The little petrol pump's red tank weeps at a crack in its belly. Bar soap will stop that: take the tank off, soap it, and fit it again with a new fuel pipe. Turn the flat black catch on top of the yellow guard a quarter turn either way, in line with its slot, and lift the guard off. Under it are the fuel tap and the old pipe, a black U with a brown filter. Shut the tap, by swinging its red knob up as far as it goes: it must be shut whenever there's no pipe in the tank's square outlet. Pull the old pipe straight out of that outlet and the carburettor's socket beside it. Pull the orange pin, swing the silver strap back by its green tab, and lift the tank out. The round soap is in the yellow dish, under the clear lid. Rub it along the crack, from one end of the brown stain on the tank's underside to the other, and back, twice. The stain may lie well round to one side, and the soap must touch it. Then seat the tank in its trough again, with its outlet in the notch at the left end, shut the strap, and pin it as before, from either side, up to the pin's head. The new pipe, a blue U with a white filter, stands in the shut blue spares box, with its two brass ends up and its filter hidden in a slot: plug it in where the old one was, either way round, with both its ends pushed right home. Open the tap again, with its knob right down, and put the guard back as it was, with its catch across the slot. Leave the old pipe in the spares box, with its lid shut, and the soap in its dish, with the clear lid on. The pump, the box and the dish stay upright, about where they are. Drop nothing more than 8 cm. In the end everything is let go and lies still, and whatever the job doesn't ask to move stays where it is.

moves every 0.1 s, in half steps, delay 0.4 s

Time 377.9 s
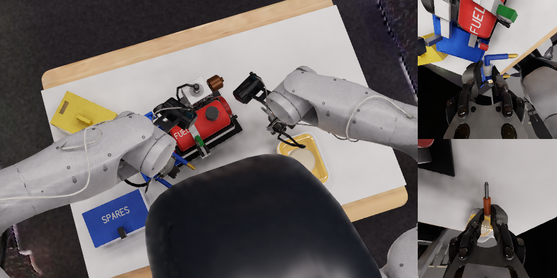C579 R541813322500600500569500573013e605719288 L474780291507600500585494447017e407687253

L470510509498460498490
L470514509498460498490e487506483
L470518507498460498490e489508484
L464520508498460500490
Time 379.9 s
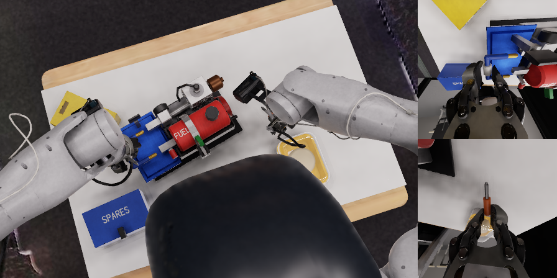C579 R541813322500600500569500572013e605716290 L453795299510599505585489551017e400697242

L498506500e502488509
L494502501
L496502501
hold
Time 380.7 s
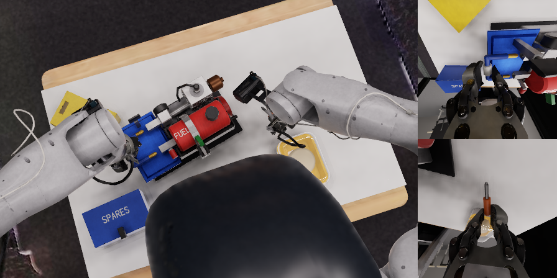C579 R541813322500600500569500572013e605716290 L453798300510599505585489552017e401696245

R487432495509480498490
R478404496512472500490
R476394496514466499490
R474420495514462499490
R473448493516462499490
R478476490514464499490
R476486489514462499490
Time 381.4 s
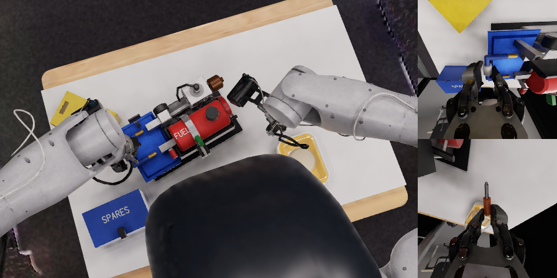C579 R538799321501600506557495582013e607711291 L453798300510599505585489552017e401696245

R476494489514462499490e492484513
R474494489514462499490e489482514
R475494491515462497490
R474496489514464499490
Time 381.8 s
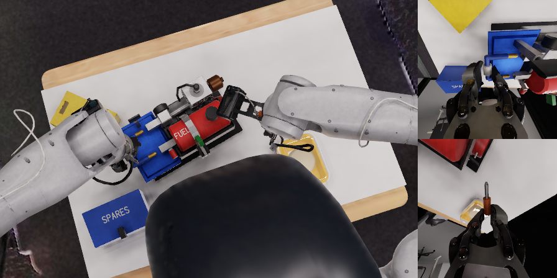C579 R533789320499599517534484593013e608707293 L453798300509599505585489552017e401696245

R472496487514462499490
R472496487514462499490
R472496489514462499490
R474498487514462499490
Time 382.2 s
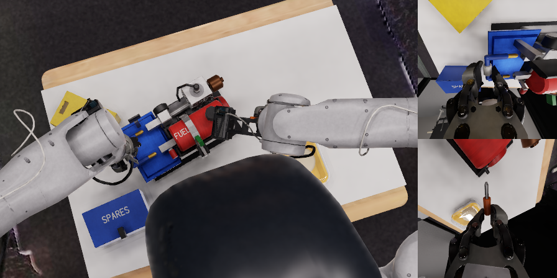C579 R528788318494596527509474596013e607704295 L453798300509599505585489552017e401696245

R474500487515464497490
R474502487513464496490
R472514487513464498490
R476524489513468498490
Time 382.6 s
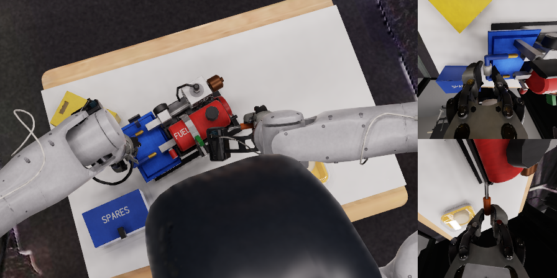C579 R523788316487593535483464592013e606704296 L453798300510599505585489552017e401696245

R485522491507478497490
R489522496502490498490
R490520500
R490520498
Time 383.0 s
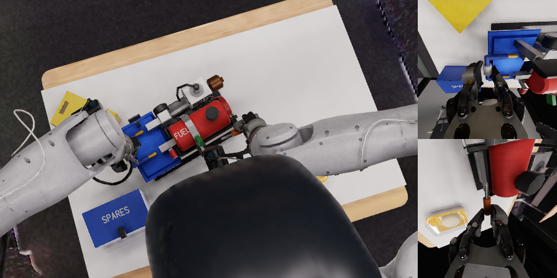C579 R517789314478589540461455580013e604704296 L453798300510599505585489552017e401696245

R490516498
R490514500
R490514500
R492514500
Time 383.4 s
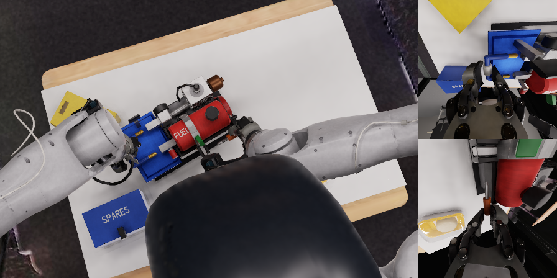C579 R515793314476589540455453576013e602706297 L453798300510599505585489552017e401696245

R492512499
R496508499
R498504500
hold
